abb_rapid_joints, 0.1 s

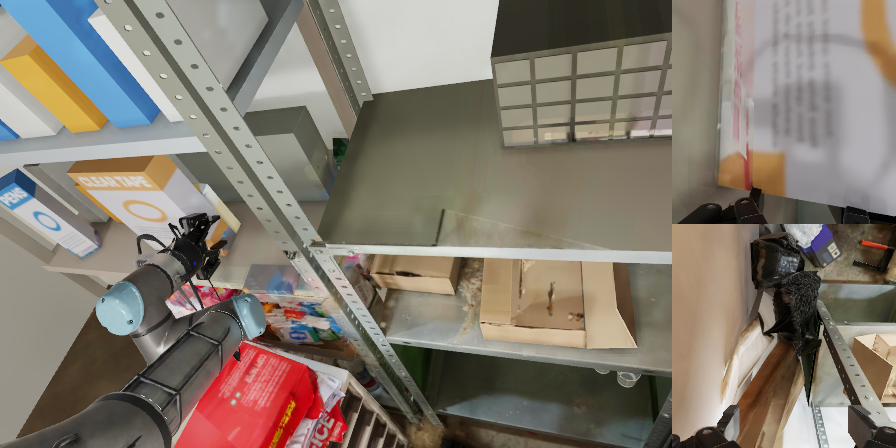R joints 45 -127 111 -94 -70 -42, 372 -360 428, 47 1 -88, -1 100 1, 87. L joints 116 -73 114 -190 -106 105, 600 656 281, 87 10 -49, 50 -3 87, 55. Camera 140 -3 929, 54 43 -73, 24 -90 -35
T_ROB_R: MoveAbsJ [45.0,-126.9,111.0,-94.3,-69.8,-41.5], vmax, fine, tool0;
T_ROB_R: g_MoveTo 87.0;
T_ROB_L: MoveAbsJ [115.7,-72.6,114.1,-190.5,-106.4,104.6], vmax, fine, tool0;
T_ROB_L: g_MoveTo 55.3;

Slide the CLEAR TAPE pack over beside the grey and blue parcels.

T_ROB_L: MoveAbsJ [118.3,-70.6,111.2,-189.1,-108.5,106.1], vmax, fine, tool0;
T_ROB_L: g_MoveTo 55.2;
